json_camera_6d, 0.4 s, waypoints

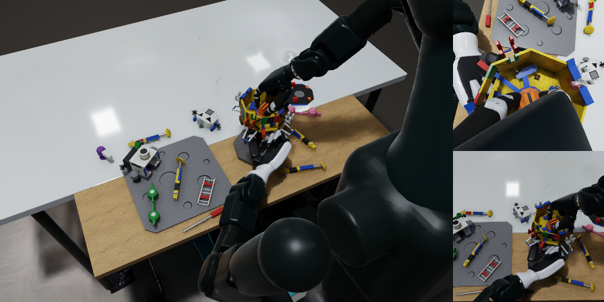R 98 -111 1027, -40 72 56, -56 -68 47, 25, tips -32 62 213, -22 101 208, -28 67 143, -46 80 131, -69 89 130. L 102 -72 1081, -15 -84 53, 95 3 31, 41, tips 6 62 219, 0 122 214, 16 73 153, 34 84 140, 58 94 142. Camera 901, 0 -63 -78
{"right": {"position": [0.098, -0.111, 1.027], "rotation": [-0.726, 0.126, -0.676, -0.559, -0.681, 0.474], "gripper": 0.025, "thumb": [-0.032, 0.062, 0.213], "index": [-0.022, 0.101, 0.208], "middle": [-0.028, 0.067, 0.143], "ring": [-0.046, 0.080, 0.131], "little": [-0.069, 0.089, 0.130]}, "left": {"position": [0.102, -0.072, 1.081], "rotation": [0.274, -0.548, -0.790, 0.950, 0.029, 0.310], "gripper": 0.041, "thumb": [0.006, 0.062, 0.219], "index": [0.000, 0.122, 0.214], "middle": [0.016, 0.073, 0.153], "ring": [0.034, 0.084, 0.140], "little": [0.058, 0.094, 0.142]}}

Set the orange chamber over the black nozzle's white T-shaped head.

{"right": {"position": [0.098, -0.112, 1.025], "rotation": [-0.710, 0.151, -0.688, -0.593, -0.656, 0.467], "gripper": 0.032, "thumb": [-0.032, 0.060, 0.214], "index": [-0.022, 0.101, 0.208], "middle": [-0.028, 0.067, 0.143], "ring": [-0.046, 0.080, 0.131], "little": [-0.069, 0.089, 0.130]}, "left": {"position": [0.102, -0.069, 1.083], "rotation": [0.264, -0.537, -0.801, 0.952, 0.014, 0.305], "gripper": 0.000, "thumb": [0.006, 0.061, 0.219], "index": [0.000, 0.122, 0.214], "middle": [0.016, 0.073, 0.153], "ring": [0.034, 0.084, 0.140], "little": [0.058, 0.094, 0.142]}}
